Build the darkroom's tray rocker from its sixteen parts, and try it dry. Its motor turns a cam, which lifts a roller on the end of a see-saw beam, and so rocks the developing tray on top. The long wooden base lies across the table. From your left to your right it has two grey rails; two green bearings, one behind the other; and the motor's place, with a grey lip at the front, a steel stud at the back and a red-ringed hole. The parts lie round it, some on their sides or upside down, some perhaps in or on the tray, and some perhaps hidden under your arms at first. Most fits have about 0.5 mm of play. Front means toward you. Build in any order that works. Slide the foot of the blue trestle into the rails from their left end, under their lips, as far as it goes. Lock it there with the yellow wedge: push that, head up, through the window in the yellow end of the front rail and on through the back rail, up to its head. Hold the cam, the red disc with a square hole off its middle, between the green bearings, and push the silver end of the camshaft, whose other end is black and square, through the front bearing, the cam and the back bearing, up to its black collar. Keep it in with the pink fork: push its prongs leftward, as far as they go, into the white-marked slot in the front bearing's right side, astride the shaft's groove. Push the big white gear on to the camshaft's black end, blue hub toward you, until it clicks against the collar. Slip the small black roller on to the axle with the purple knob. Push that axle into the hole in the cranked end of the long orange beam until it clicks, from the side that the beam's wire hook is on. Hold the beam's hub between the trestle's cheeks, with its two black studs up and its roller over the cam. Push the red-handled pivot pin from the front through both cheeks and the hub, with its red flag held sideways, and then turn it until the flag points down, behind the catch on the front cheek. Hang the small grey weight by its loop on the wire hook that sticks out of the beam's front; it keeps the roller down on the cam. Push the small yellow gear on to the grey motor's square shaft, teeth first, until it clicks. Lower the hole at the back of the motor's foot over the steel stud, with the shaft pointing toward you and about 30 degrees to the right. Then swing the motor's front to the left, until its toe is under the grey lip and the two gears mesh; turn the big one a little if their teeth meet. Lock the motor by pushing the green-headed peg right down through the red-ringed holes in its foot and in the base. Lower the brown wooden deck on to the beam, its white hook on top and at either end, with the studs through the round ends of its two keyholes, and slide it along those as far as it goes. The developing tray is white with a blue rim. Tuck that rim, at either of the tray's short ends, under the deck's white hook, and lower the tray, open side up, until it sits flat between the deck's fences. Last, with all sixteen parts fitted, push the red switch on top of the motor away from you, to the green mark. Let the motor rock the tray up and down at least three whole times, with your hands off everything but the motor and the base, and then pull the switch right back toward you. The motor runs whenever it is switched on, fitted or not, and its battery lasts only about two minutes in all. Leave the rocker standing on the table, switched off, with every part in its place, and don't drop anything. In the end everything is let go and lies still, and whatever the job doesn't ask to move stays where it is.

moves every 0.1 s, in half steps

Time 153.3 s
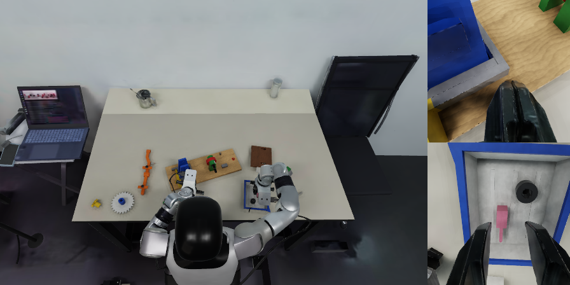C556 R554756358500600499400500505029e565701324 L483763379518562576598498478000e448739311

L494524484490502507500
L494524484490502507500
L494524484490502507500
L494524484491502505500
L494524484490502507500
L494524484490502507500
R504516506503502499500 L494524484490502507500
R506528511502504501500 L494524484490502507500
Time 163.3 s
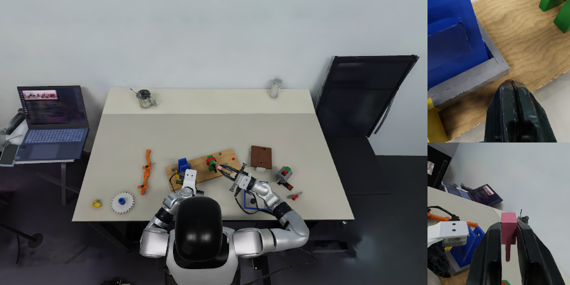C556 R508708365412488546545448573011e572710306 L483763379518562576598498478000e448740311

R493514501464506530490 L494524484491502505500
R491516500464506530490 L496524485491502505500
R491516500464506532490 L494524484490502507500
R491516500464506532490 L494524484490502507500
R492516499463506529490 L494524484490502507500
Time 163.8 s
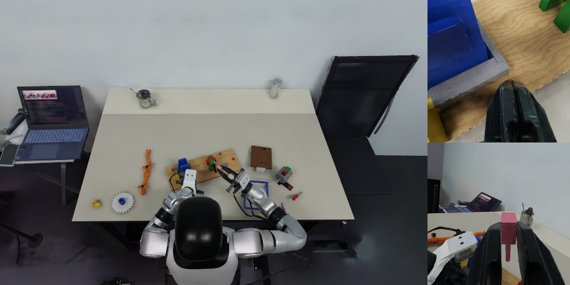C556 R508711367420481557559484579011e571714304 L483763379518562576598498478000e448740311

R490516498464504530490 L494524484490502507500
R490516498464504530490 L494524484490502507500
R489516500464504532490 L494524484490502507500
R490518498464504530490 L494524484490502507500
R490518498464504532490 L494524484490502507500
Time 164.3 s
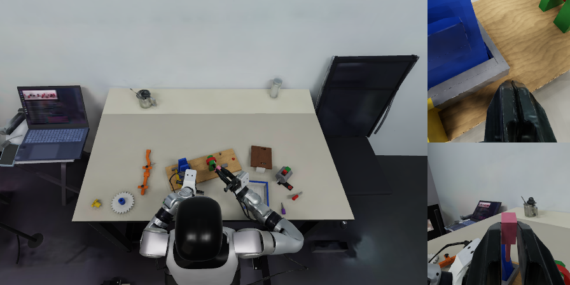C556 R507714368427479566564515575011e569718303 L483763379518562576598498478000e448740311

R490516498464504530490 L494524484490502507500
R488516497464504530490 L494524484490502507500
R488516497464504530490 L494524484490502507500
R486518496464504532490 L494524484490502507500
R488516497464504532490 L494524484490502507500
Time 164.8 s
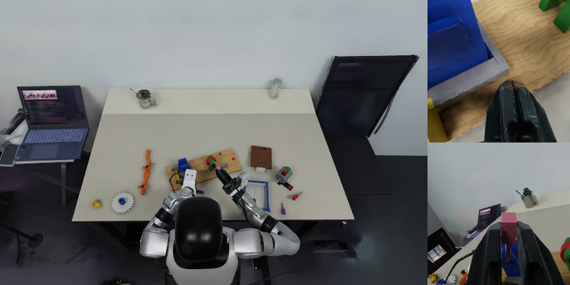C556 R507718369438482577561551561011e567722301 L483763379518562576598498478000e448740311

R487516494464504532490 L494524484490502507500
R487516494464502530490 L494524484490502507500
R487516494466502531490 L494524484490502507500
R486516496466502531490 L496524485490502507500
R486516496465504533490 L494524484490502507500
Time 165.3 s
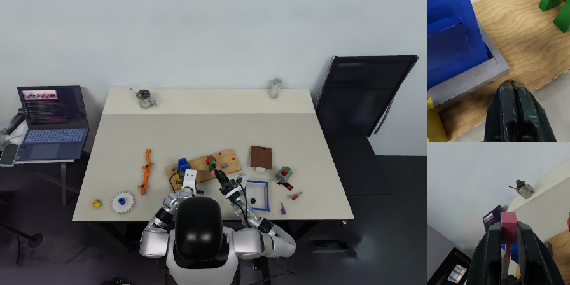C556 R506722370446490584549577541011e564726300 L483763379518562576598498478000e448740311

R487514494465504533490 L494524484490502507500
R487514494465504533490 L494524484491502505500
R487512494465504533490 L494524484491502505500
R486512496465504533490 L496524485491502505500
R488512497466504531490 L494524484490502507500
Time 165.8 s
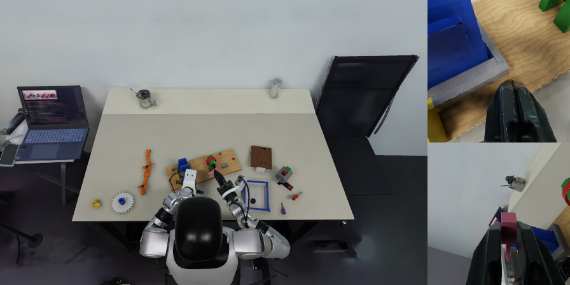C556 R506726371452500588532593517011e561730300 L483763379518562576598498478000e448739311

R491506496479502521490 L494524484490500507500
R490498493491498511490e490510493 L494524484490502507500
R491494491 L494524484490502507500
R489492491 L496524485490502507500
R491492491 L496524485491502505500
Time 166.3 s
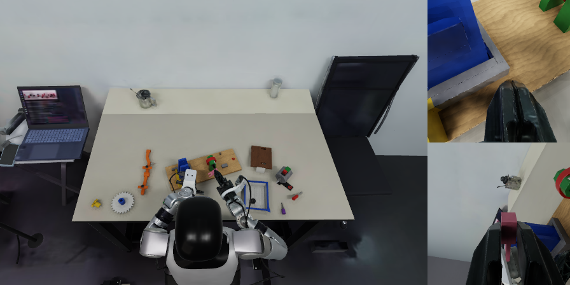C556 R506727371454505589524597507011e559732299 L483763379518562576598498478000e448740311

R491494491 L494524484490502507500
R491496491 L494524484491502505500
R494498495 L494524484491502505500
R495498496 L496524485491502505500
L494524484490502507500
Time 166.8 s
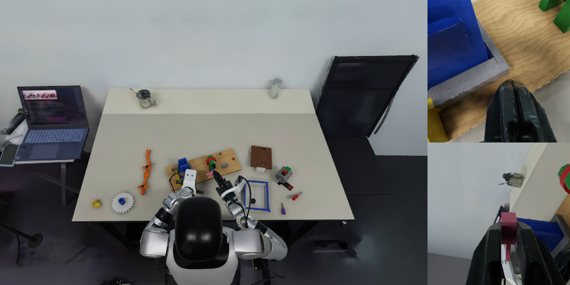C556 R505726370453504588523597508011e559732299 L483763379518562576598498478000e448739311

L494524484490502507500
L494524484490502507500
L494524484490502507500
L496516489494500504500
L498508495497500501500
L499504497
L499504497499500502500
L499500497
L499496497
L500482496
L499468497
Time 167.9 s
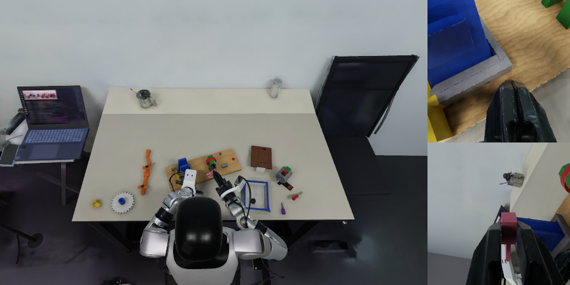C556 R504726370453504588523597508011e559732299 L482763378516564575598501478000e448739311

L507458494509512491534
L518450495522522479534
L520450489531528475524
L526446490534530474506
L525440494536530474500
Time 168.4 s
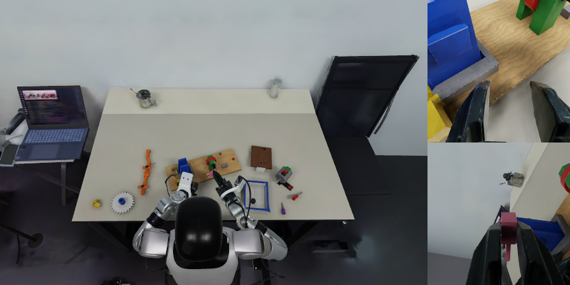C556 R504726370453504588523597508011e559732299 L484757374536552577592492462033e440738306

L527438493537530473500
L523440493538528475500
L524440491538530475500
L519440491538530475500
L516444490536528474500
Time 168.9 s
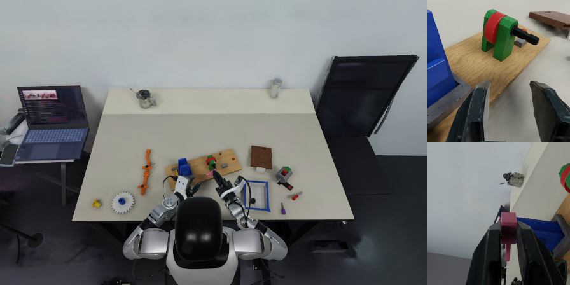C556 R504726370453504588523597508011e559732299 L488749371558529576581488443033e434736300

L514444489536528474500
L512444488537528477500
L510444487537528477500
L511446485537528477500
L509448484535528476500
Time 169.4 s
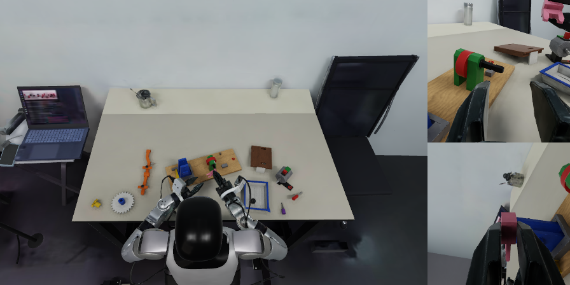C556 R504726370453504588523597508011e559732299 L492740367578500563562490422033e434737298

L510448483535528476500
L507446484535526476500
L507446484533526475500
L502460490523516482500
L499474497513508491500
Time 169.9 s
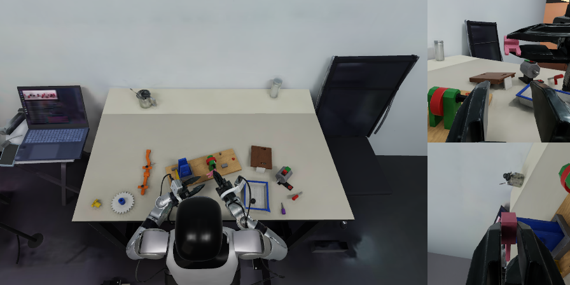C556 R504726370453504588523597508011e559732299 L494733363587478545546499411033e437738300

L497482501507500494500
L499482502504500495500
L497484503504498495500
L497484501504500495500
L497486501
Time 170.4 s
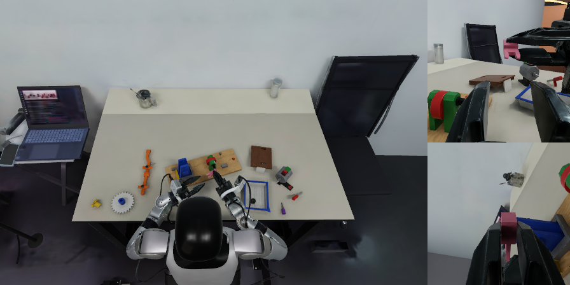C556 R504726370453504588523597508011e559732299 L494732363586477545546499411033e437738300

L499490502
L500494500
hold
hold
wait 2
L515492505
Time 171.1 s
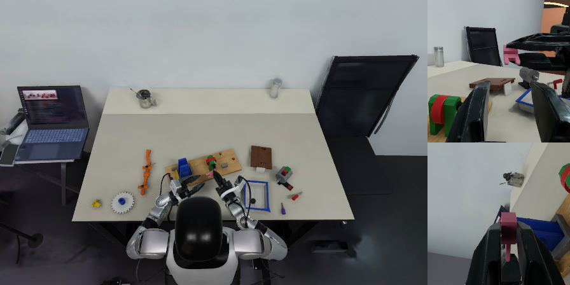C556 R504726370453504588523597508011e559732299 L494730364586475544546500411033e437738301

L529482509500498500500
L535484509
L532494506
L524500506
L522502505
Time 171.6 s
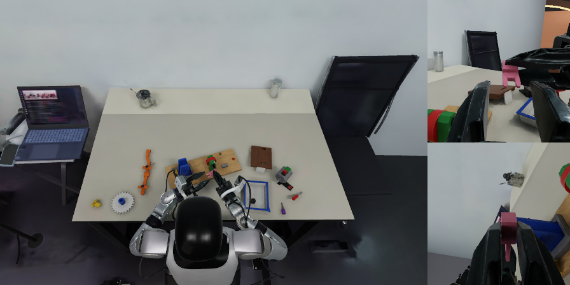C556 R504726370453504588523597508011e559732299 L499727366585474545547499411033e439738304

L515504505
L515504505
L515504505
L517502506
L514504504
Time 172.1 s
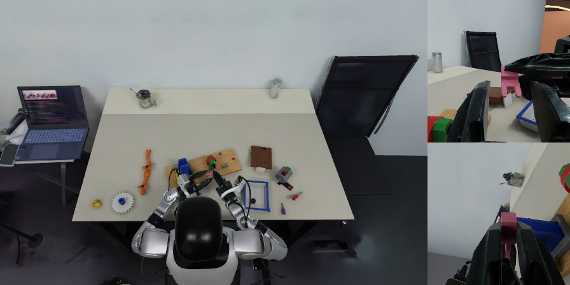C556 R504726370453504588523597508011e559732299 L501726367585474545546499411033e440739305

L508506501
L504508500499500502466
L504508500499500502466
L504506500499500502480
L504506502499500502485
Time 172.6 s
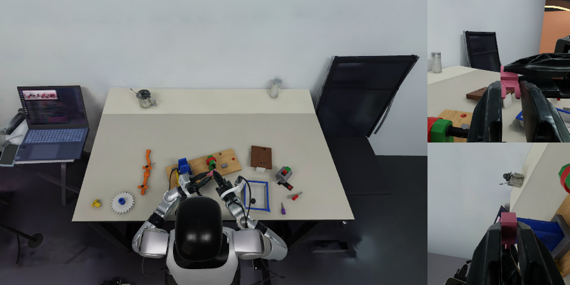C556 R505726370453504588523597508011e559732299 L502726367585474545546499411015e441739306

L502506501499500502485
L502506501499500502486
L503504499
L503504499
hold
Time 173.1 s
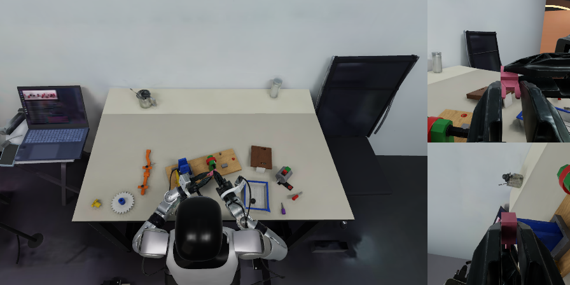C556 R505727370453504588524597508011e559732299 L502726367585474545547500411015e441739306

hold
R499498502502500501531
R499498502502500501531
R500500500503500499524
R504504502499502497507 L498492499
R504504502 L497492501
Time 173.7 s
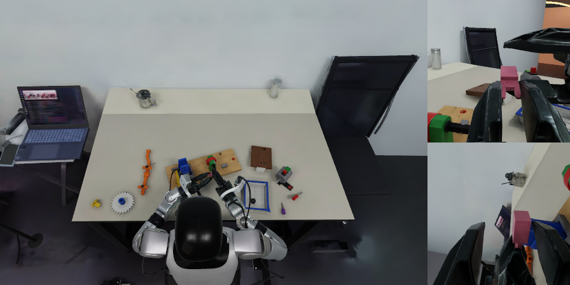C556 R504726370452503588523597509041e559732299 L503727367586476545546499411015e441739306

R504504502 L497494501
L497494501
L497496501
hold
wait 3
R499500502 L500500500539488520490
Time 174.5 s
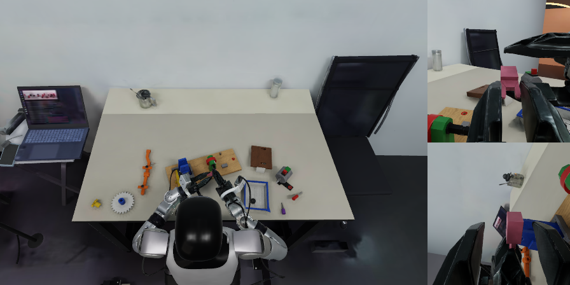C556 R505726370453504588524597508041e559732299 L502726367585475545547502412015e441739306

R498500504 L500500500576476541490
R498502505499498502500 L503504499603468558490
R498504505 L504504495611468561490
R496504505e489510495 L504504495613470562490
R498500505e485512493 L504506495610470563490
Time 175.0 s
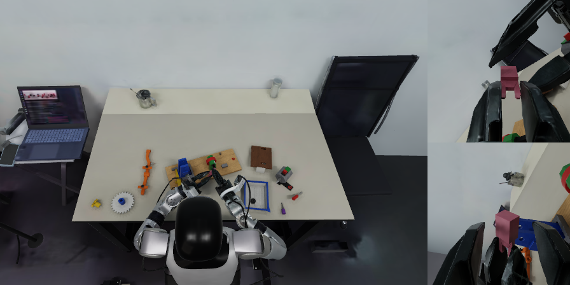C556 R504726371452504588523597508041e558732300 L502726367585474546548575455015e442739308

R499500506 L504508495610468563490
R499502506500498500500 L501506498610466563490
R500504504 L501502498573478542490
L499504502536490523490e505504498
L498502504508496506490
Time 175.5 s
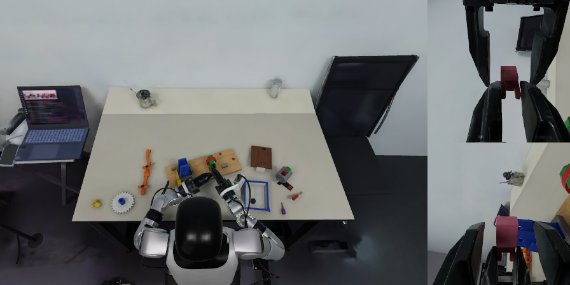C556 R504727372452504587523597508041e557733299 L503726367586475545522597511015e441738308

L497502503
L497506501
hold
hold
hold
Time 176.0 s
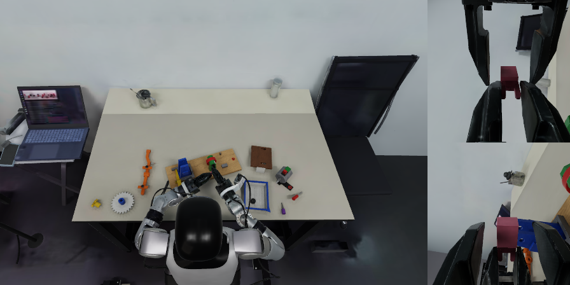C556 R504727372451504587522597508041e557733299 L502727367585476546521597511015e442739308

hold
R499498497
R500496496499500497500
R500496496499500497460
R500496496501502498460
R501496498500502500472
R500498500500502500485
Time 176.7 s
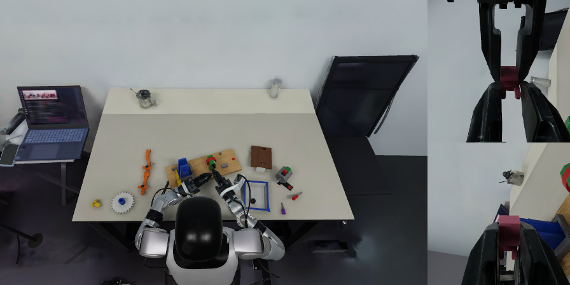C556 R504727372451505587523597508015e557733299 L502727367585475546522597511015e442739308

R500498500500500500485
R500498500500500500485
hold
hold
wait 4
L500502500500500500516
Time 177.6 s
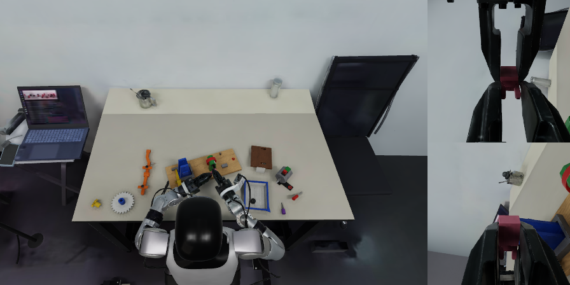C556 R504726372452505587524597508015e557733299 L502727367585476546522597511016e442739308

L499502502500500500516
L500500500500500500513
hold
hold
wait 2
L485502493
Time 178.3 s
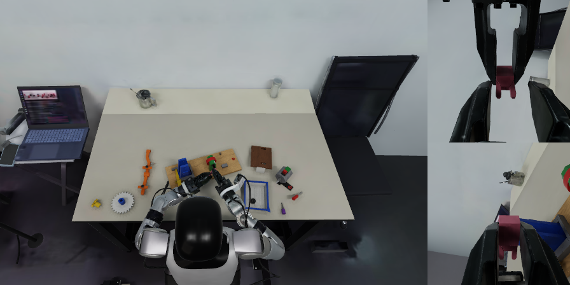C556 R504726372452505587523597508015e557733299 L502727367585476546521597511030e442739308

L475506487
L470506484
L480500491
L484498493
L484500493
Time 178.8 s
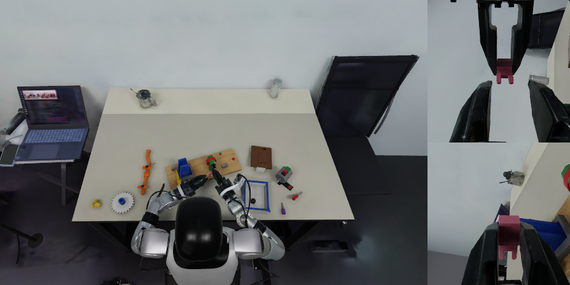C556 R504726372451505587523597508015e557733299 L498729364585476546521597511030e439738305

L482502492
L484502493
L484502493
L484502493
L486500496
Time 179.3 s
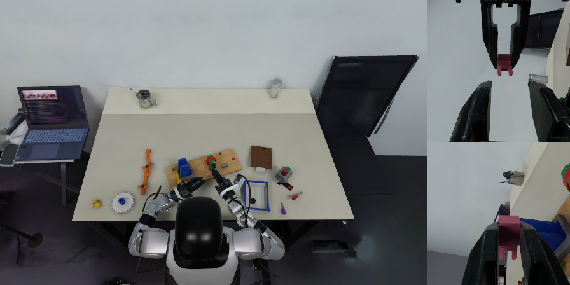C556 R504726372451505587523597508015e557733299 L495729363585476546521597511030e437738303

L490500498
L494500499
L496500500
hold
hold
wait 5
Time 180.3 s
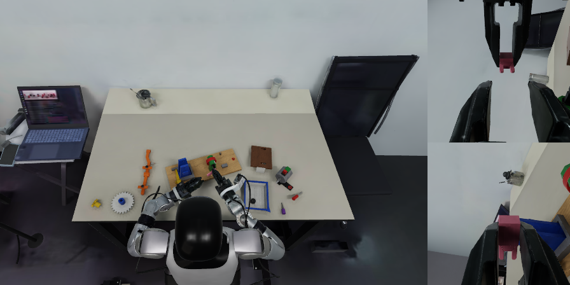C556 R504726372451505587523597508015e557733300 L494729362585476546522597511030e436737303

R514508526499504506490 L486512502493500510470
R527516552496508514490 L473522506489498519470
R536518567494512517490 L465526509487498525483
R536528567494512517490e462522511 L465522509487498525500
R535538564495512515490 L464522508484498526500
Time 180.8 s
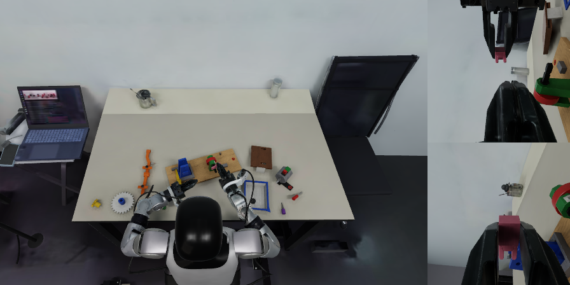C556 R509731382457503590514599503015e553735302 L488735364587494548506600503000e432734302

R537542563497510512490 L465522509485498524500
R533548559495508511490 L463522510487498525500
R528554554496508514490 L463524510487498525500
R525556551497508512490 L459524512486496527500
R516562547497506512490 L459526512485496528500
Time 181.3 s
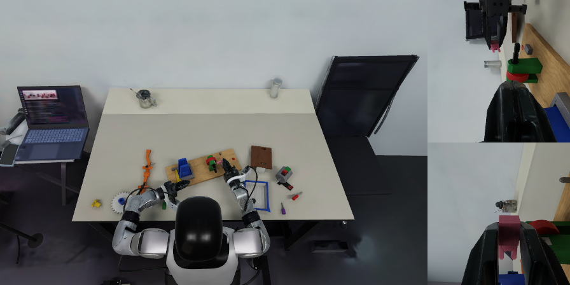C556 R515741393463502593506600500015e547737307 L481740365586515549487599493000e426729303

R507570543495506511490 L457528513482496529500
R499562530496506509490e456502530 L463524510485496524500
R499536517498504505490e465506515 L458528510483496528500
R499512506 L451534511481496533500
R500494504 L441540515478496538500
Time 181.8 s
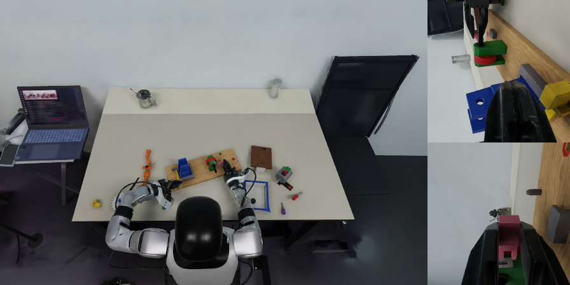C556 R517753399467503594500600496015e540738312 L470747367578543546463590479000e422723306

R492490503 L444538512480496535500
R489490504 L456528509484496526500
R489490504e478504501 L469528506490496517500
R492492503e477506498 L478528505492498512500
R497496501 L480530506495498511500
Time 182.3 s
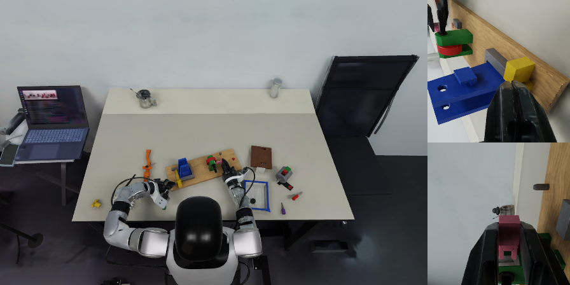C556 R516751399466502594499600498015e537739312 L463754368569559542450581470000e421720309

R506500501 L484526506498498510500
L487522505499498508500
R494500499 L488518508499498508500
L488516508497498507500
Re483504499 L489516506497498507500
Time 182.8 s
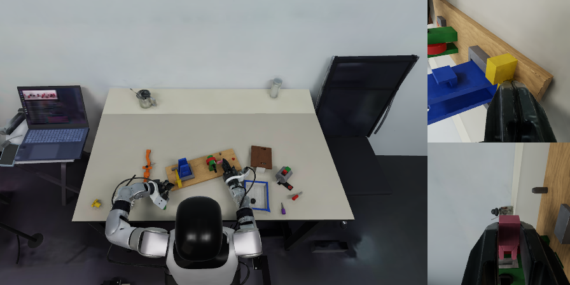C556 R516752399466502594500600498015e537739312 L462758368567563541446578468000e422720310

Re483504499 L489516506497498507500
L491510505
R504500500 L493504506
L494502504
L494502504
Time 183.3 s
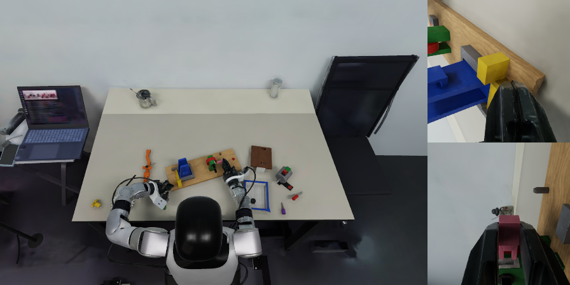C556 R516751399466502594500600498015e535739312 L461760368565565540445576466000e423720310

L496500505
L496500505
L496500505
L496500505
hold
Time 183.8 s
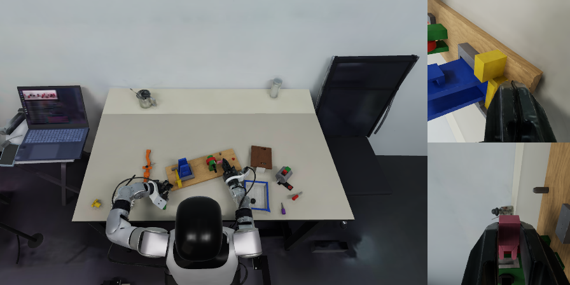C556 R516751399466502594500600498015e535739312 L460760368564566540444575466000e423720311

hold
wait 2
L502506501
L501514503
L498520504500498500500
L497524501
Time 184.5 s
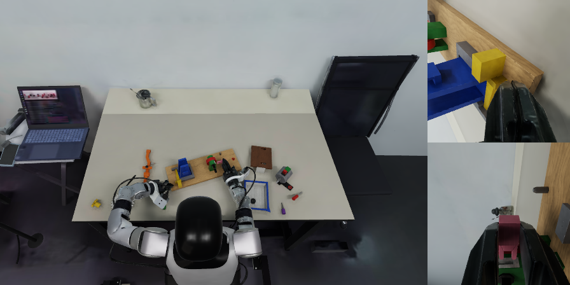C556 R516751399466502594500600498015e535739312 L460761369564565541445576466000e423721311

L498520499
L497518497
L496518494497498503500
L497518492
L496522489494500504500
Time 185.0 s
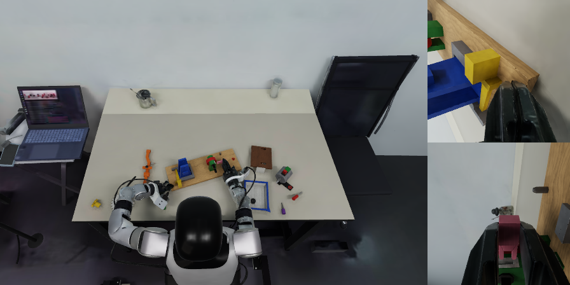C556 R516751399466502594500600498015e535739312 L460763370565564542446577466000e424722311

L494526484492500507500
L494528484490500507500
L494526484492500507500
L494526484490502507500
L494526484490502507500
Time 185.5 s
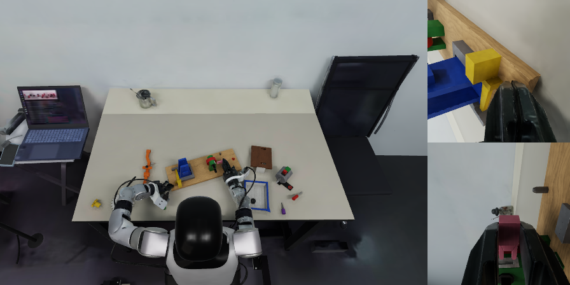C556 R516751399466502594500600498015e535739312 L460763370565563542446577466000e424722311

L494526484490500507500
L494526484492500507500
L494526484492500507500
L494524484492500507500
L494524484492500507500
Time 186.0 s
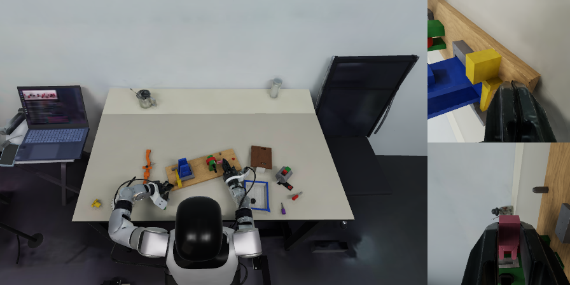C556 R516751399466502594500600498015e535739312 L460763370565563542447578466000e424722311

L494522484492500507500
L493522486490502507500
L493522486491502505500
L493522486491500505500
L495522487493500506500
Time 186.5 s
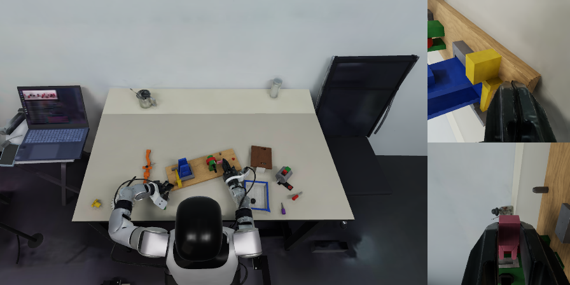C556 R516751399466502594500600498015e535739312 L460763370565563542446577466000e424722311

L495522487493500506500
L494524484492500507500
R497498501 L494524484492500507500
R493496501498498499490 L494524484492500507500
R495496502 L493522486491500505500
R497496503 L493522486491500505500
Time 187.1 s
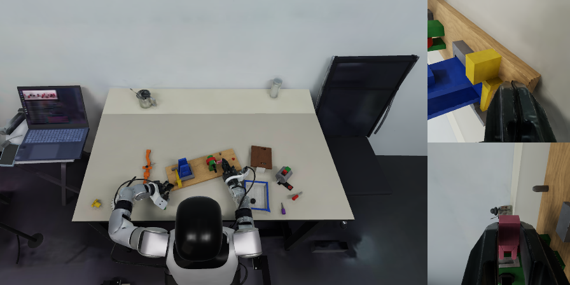C556 R515751399465503594500600497015e535739312 L461763370565563542446577467000e424722311

R497496501 L493522486491500505500
R497496501 L495520487493500506500
R497496501 L495520487493500506500
L495520487493500506500
L493522486491500505500
L494524484491500505500
L494524484490500507500
L495520487493500506500
L495522487493500506500
L493522486493500506500
L493522486493500506500
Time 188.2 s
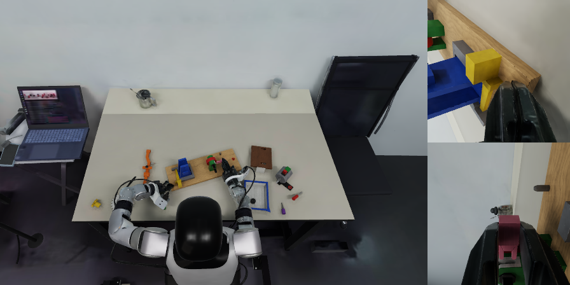C556 R515751399465503594500600497015e535739312 L461763370565563542447578466000e424722311

R497498501 L494524484492502507500
R496498500 L494524484492502507500
R496498500 L494524484492502507500
R496500498 L493522486492500507500
R496500498 L493522486492500507500
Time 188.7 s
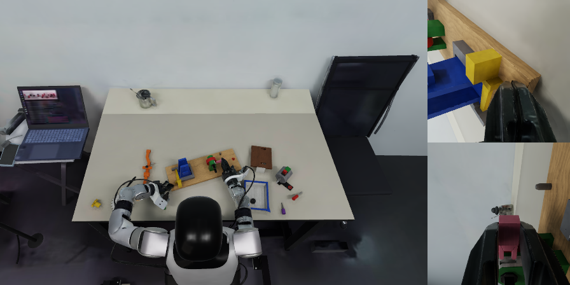C556 R514751399465503594500600497015e535739312 L461763370565563543447578467000e424722311

R495500498 L493522486492500507500
R495502498 L493522486491500505500
R495502496 L493522486491500505500
R495504496 L493522486491500505500
R495504496 L495520487493500506500
